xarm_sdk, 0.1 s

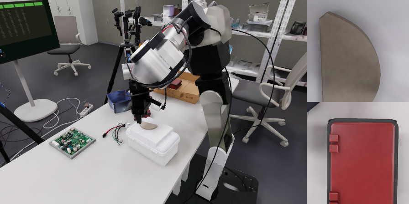R 338 -38 126, 30 8 -95, 25 -97 0, 88. L 118 334 200, -6 -1 -100, -24 97 0, 67. Camera -332 924 745, 46 -71 -53, -84 -54 0
right.set_servo_cartesian([338.2, -38.4, 125.8, 179.9, -17.9, 14.4])
right.set_gripper_position(848)
left.set_servo_cartesian([117.7, 333.6, 199.9, 180.0, -3.5, -166.2])
left.set_gripper_position(646)

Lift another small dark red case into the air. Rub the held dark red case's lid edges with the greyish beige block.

right.set_servo_cartesian([348.3, -36.8, 94.1, 180.0, -17.8, 14.4])
right.set_gripper_position(847)
left.set_servo_cartesian([105.6, 327.9, 183.7, 180.0, -1.9, -167.1])
left.set_gripper_position(649)
